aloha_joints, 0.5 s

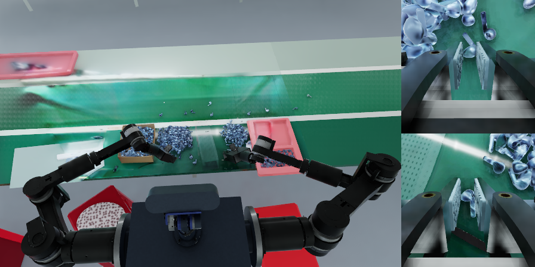R joints -16 31 -115 50 53 46, 493 -199 20, 56 22 -80, 37 -93 1, 15. L joints 7 57 -91 104 -63 162, 478 92 20, 31 -28 -91, -67 -74 0, 15. Camera -136 -35 1152, 56 -2 -83, -6 -100 -1
[0.123, 1.000, -1.584, 1.808, -1.091, 2.820, 0.18, -0.279, 0.547, -2.003, 0.877, 0.922, 0.803, 0.17]

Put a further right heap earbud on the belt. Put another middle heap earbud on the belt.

[-0.049, 1.007, -1.581, 1.677, -1.178, 2.808, 0.13, -0.116, 0.593, -1.962, 1.039, 0.979, 0.753, 0.13]
